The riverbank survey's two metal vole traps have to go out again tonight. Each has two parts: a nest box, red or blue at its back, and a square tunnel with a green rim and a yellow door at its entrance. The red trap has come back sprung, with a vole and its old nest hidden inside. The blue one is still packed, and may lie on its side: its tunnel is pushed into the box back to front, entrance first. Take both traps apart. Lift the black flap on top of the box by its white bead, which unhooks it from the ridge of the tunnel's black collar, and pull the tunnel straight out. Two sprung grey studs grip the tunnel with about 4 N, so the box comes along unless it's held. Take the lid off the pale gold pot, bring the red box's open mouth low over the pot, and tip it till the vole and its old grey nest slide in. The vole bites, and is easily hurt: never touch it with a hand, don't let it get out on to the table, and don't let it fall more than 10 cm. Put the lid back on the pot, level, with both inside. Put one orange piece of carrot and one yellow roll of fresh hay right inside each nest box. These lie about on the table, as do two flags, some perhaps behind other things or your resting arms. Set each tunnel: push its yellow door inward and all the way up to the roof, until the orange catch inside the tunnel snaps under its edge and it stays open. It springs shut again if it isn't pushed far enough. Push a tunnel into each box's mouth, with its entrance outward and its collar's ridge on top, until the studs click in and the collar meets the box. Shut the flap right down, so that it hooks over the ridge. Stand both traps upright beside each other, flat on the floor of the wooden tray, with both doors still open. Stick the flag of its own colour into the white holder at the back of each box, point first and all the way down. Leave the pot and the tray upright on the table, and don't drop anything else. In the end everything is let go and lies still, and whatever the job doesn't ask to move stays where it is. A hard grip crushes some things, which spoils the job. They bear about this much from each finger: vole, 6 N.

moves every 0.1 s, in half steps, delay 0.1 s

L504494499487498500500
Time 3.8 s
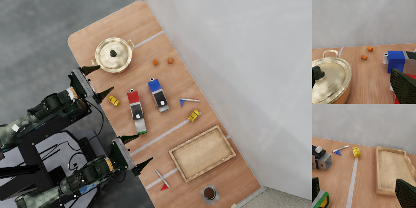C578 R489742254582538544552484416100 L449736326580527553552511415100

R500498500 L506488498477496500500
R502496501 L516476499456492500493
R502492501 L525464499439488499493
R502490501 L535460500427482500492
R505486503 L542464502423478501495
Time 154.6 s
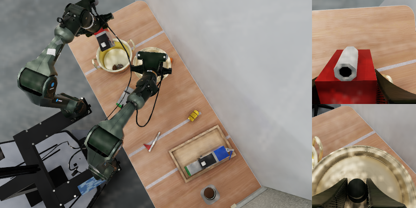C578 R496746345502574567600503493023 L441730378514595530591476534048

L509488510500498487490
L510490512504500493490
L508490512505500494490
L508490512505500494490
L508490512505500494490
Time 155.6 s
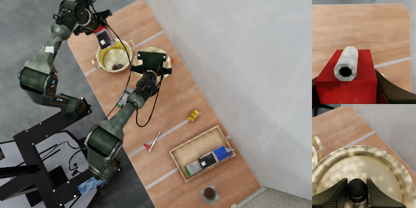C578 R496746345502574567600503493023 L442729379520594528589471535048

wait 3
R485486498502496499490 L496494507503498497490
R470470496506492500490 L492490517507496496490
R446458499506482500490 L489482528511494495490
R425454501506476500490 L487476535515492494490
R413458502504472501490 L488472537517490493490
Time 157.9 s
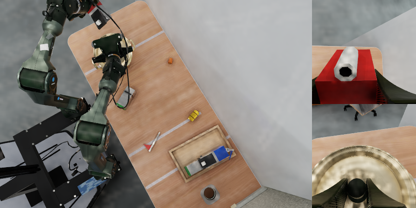C578 R452744360478572566595500531023 L435717398523579557579451537048

R499538498 L499498504
R499528498 L499498504
R499518498 L499498502
R501510498 L501498502
R501516496
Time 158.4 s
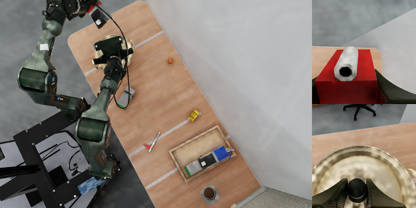C578 R452748361478571567595500531023 L435717398523579557578450537048

R501522496
R501526496
R501526496
R501526496
R501526496
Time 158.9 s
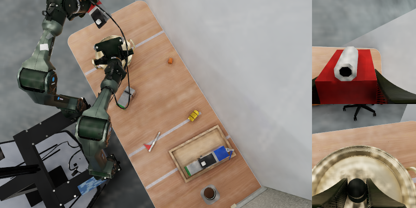C578 R451751361478571567595500531023 L435717398523579557578450538048

R501522496
R500516494
R500510494
R500508494
R500508494
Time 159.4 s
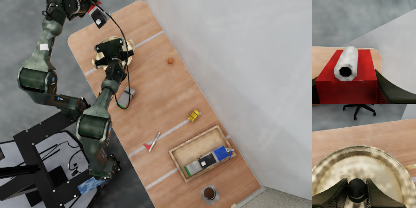C578 R451753361478571567595500531023 L435717398523579557578450538048

R501508496496500501526
R499506496498500501526
R499504498498500501520
R499504498
hold
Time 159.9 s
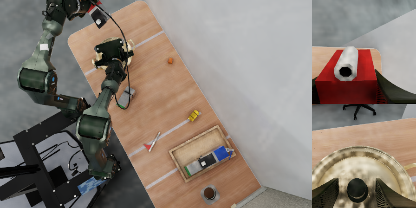C578 R451754361478571567595500531047 L435717398523579557578450538048

hold
hold
hold
hold
hold
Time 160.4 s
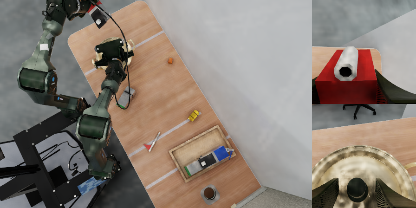C578 R452754361478571567595500531047 L435717398523579557578450538048

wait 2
R500488494
R502476487
R509456474499502498500
R517436466500504494500
R542436457500512485500
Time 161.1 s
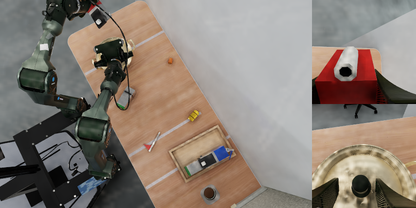C578 R451751358478572565595501531047 L435717398523579557578450538048

R563442451498520478500
R592460452500532473500
R614472456503540468500
R635488471512544469500
R644498481521544473500
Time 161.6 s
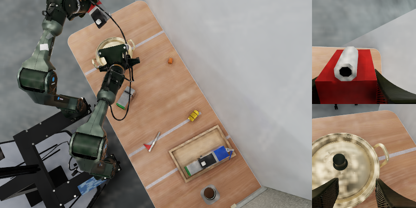C578 R466744348501576565598485515047 L435717398523579557578450538048

R641516492528540483500
R634530501533534492500
R610534507531526499505
R579536506524514510505
R577546507525508520500
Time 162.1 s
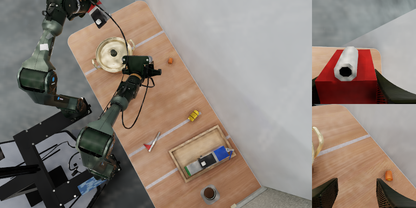C578 R492751346525565571596477487050 L435717398523579557578450538048

R588552503525504528500
R599556498525504534500
R589534497519504530500
R573508502516504520500
R542492507511500509500
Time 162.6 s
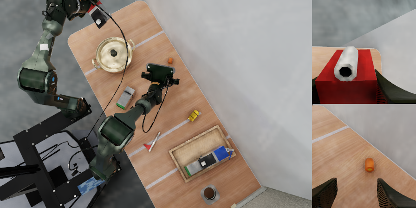C578 R510764344519561577597497478051 L435717398523579557578450538048

R519486509509498504500
R505484509506498500500
R502484508506498500500
R504486507
R504486507
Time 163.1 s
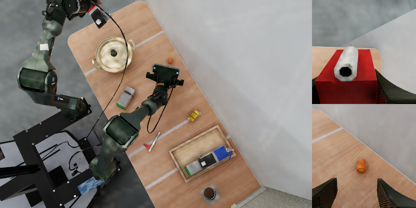C578 R514764344518560578597500478051 L435717398523579557578450538048

R504486507
R503492503
R502496501
hold
hold
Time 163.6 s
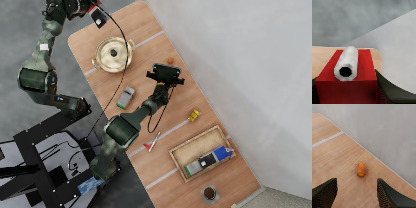C578 R514762345517558579598500478051 L435717398523579557578450538048

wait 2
R503506510
R506512519
R511526536
R510538549
R511542553
R508542550
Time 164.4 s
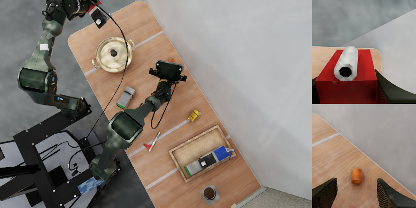C578 R517766351517558580598501478051 L435717398523579557578450538048

R505534540
R503528532
R500518523
R501514516
R498510509
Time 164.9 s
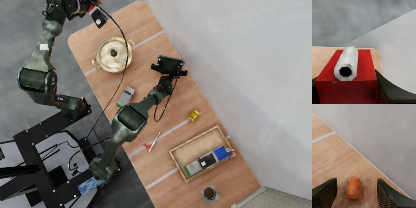C578 R519772358517558580598500479051 L435717398523579557578450538048

R497506505
R495506504
R495506504
R494506502
R494506502
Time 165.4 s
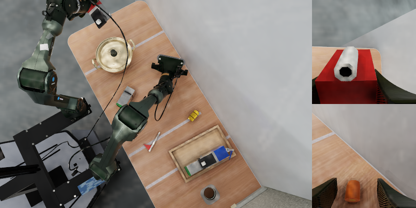C578 R519772359517558580598500479051 L435717398523579557578450538048

R496504501498502501460
R498504501500502500460
R500502500500502500463
R499502498500500500482
R499502498500500500483
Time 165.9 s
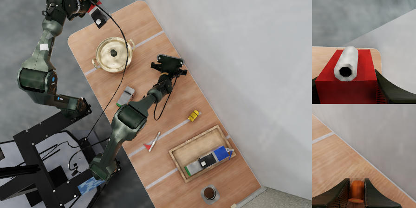C578 R519772359518558579597501477017 L435717398523579557578450538048

R498502499500498500483
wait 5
R498490499
R498478499
R500454492497502497490 L509500495499502498490
R506432484495506491490 L520500490501504496490
R512424461489512478490 L549504469498512486490
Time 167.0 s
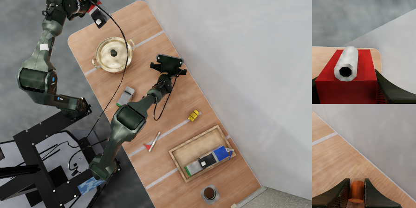C578 R518770358518559579598500479017 L435717398523579557578449538048

R512428442482514468490 L579506448496520478490
R507444423472512460490 L600510427492528471490
R503452412465508458490 L605512417489532468490
R498458409459500460490 L603512412486534467490
R493460410456494463490 L600514406482534466490
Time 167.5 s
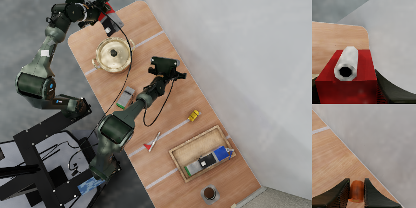C578 R519757345535565567593473477017 L450718388543575549573438530048

R494462423459492468490 L599514404477534465490
R492470444467490480490 L569512428483524476490
R490470445466486483490 L570512425480526475490
R488466437460478483490 L582516418473530472490
R489458428455472482490 L601522402465536466490
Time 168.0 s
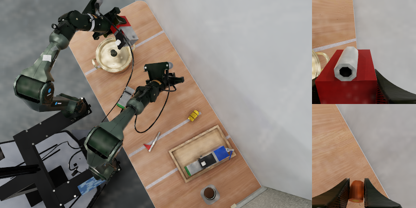C578 R517751331544573552587451495017 L466720374565569532563427526048

R493452427456466484490 L612534392455538467490
R499448425459466487490 L616546391449538469490
R506442427464466492490 L615558387443534475490
R507440431470468496490 L615564385438534481490
R504442436475470501490 L605574382437530491490
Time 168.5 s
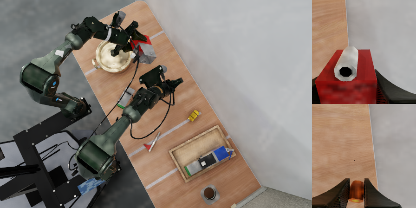C578 R516742316540583539578447533012 L488728357581558499555424536048

R503444439480472504492 L598580378437530499490
R498450442485474506500 L583586378440526507490
R497452447490476507500 L572588377441524513490
R500500500500500500500 L500500500500500500490
R500500500500500500500 L500500500500500500490
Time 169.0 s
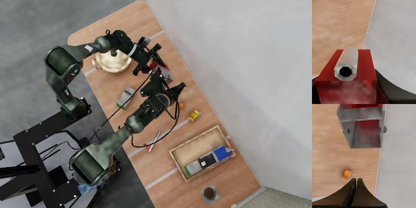C578 R517734305531589535571454553000 L506746337576555467564443552048

L496492507
R501498496 L506506484494504500490
R499498496 L503502476493506498490
R499498496 L503498480493506498490
R499498496 L503498480493506498490
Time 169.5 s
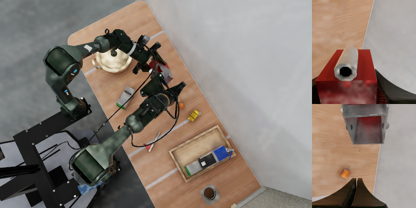C578 R518734305532588535570453553000 L505746340577556471562441551048

R499498496 L503498480493506498490
L501498483493504498490
R498496501 L500498485496504499490
R501496502 L499500490
R501496502 L498502494
R501494502 L497502497
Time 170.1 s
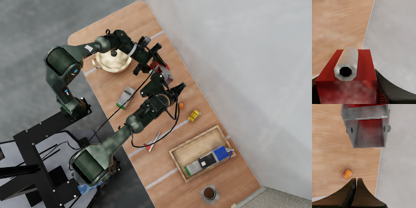C578 R517734305531589534572455553000 L506745338577555468563442552048

R501496502
hold
hold
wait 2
R505510496500508506514 L497498503
R510520493500514515508 L493498506502500501490
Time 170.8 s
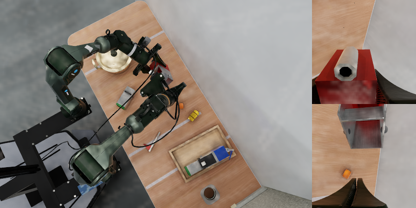C578 R517734305531589534572454553002 L505745338577555468563442552048

R521540486500528527523 L486494510506498500490
R529560479497536540518 L482490516508498500490
R534572475497544547530 L478486519511498501490
R534576475498548551521 L478484525511498501490
R533576476497548549514 L478482523511498501490
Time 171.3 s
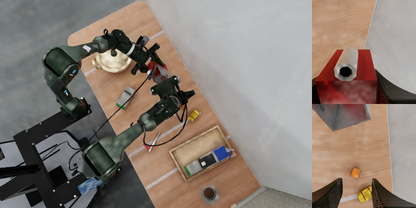C578 R523742302518594528589472535041 L503745338576557469564441549048

R531572477497546549506 L478482523511496501490
R524560481497536540500 L483482520510496499490
R516546483499528532500 L486484517508496500490
R507528490499516519500 L491490513
R501516496499508511500 L493492510
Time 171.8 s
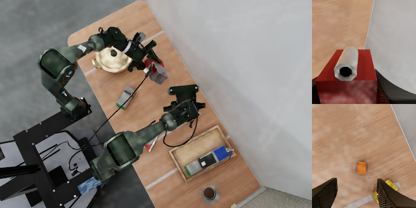C578 R529754298500597525600498508051 L500743341576559472564439546048

R499508498499502504500 L496494509
R498506499 L496492509
R498508499 L496492509
R498508499 L498492509
R497508497 L498494507
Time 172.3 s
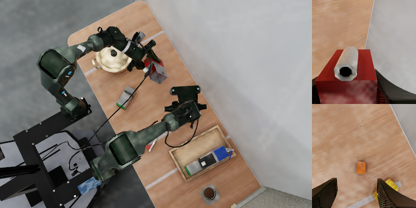C578 R529755298498597525600500506051 L499743342576559473564439546048

R497506497 L499496504
R499504498 L499498504
R498504499
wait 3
R499514502
R500528508
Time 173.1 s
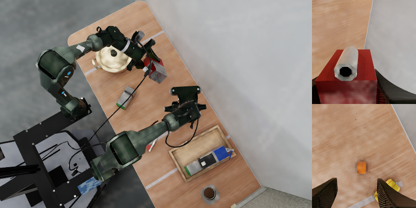C578 R529756298498597525600501506051 L499742342576559474564439547048

R501550512
R506564519
R506566521
R503562524
R502550522501496496500
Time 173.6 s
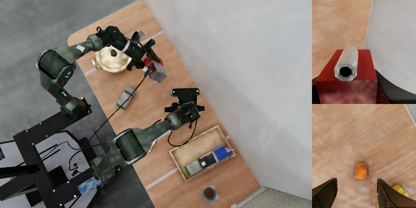C578 R529767298496597524600503504051 L499742342576559474564439547048

R502540520501496496500
R501526516501496496500
R500516515
R501508512
R501502512
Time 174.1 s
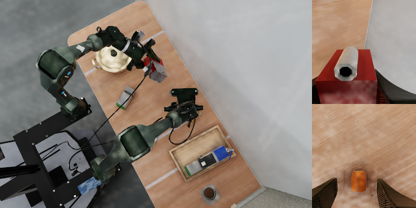C578 R529774300496597524600503504051 L499742342576559474564439547048

R501500510
R501500510
R501500510
R501498510
R500500508501498498460
R501500504501498498460
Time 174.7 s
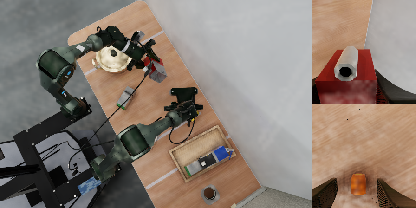C578 R529774301497597524600502505044 L499742342576559474564439547048

R501500502499500498464
R500500500500500500482
R499500498500500500483
R499500498500500500483
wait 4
R499486498 L499498511502498499490
R499472498 L498496521506494500490
R492440494501494496490 L497498524503492503490
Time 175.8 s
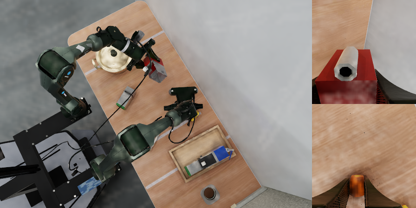C578 R529774302498597524600501506018 L499742343576559475564439547048

R489412491499488490490 L495498520499492504490
R475384478499470475490 L508500506495496504490
R461370467500456463490 L524506495493500504490
R453374461498448457490 L550524456488512503490
R453384461498448457490 L570542419482522503490
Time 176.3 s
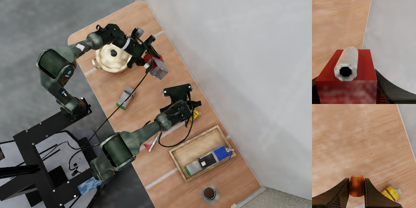C578 R525754298507596526597487521018 L500742345576561477563440549048

R461406467496456466490 L568560382469528509490
R469424472496464472490 L559568366462530513490
R477448480496474480490 L538560381463524515490
R483462484498480486490 L522548398465520514490
R489478491498488492490 L511524438476512509490
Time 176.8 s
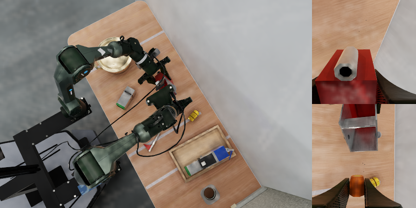C578 R519737293521593531583467546018 L511755324565560453576454547048

R494488493497494497490 L505508467485506504490
R496494495 L504500484492502500490
R497496497 L503498489494502500490
R497496497 L503500489
R497496497 L502500487
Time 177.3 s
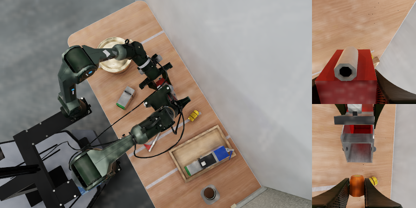C578 R518735293521593531580465549018 L511757320562559448578460547048

R498496499 L501500489
R499496498 L502500491
L501500496
hold
hold
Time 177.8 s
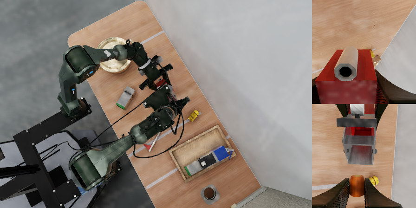C578 R517735292521593530580466550018 L512757318561557446579461547048

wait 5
R499514517501502498490
R496528530
R497534534
R496540530502502499490
R497538524
R496534522
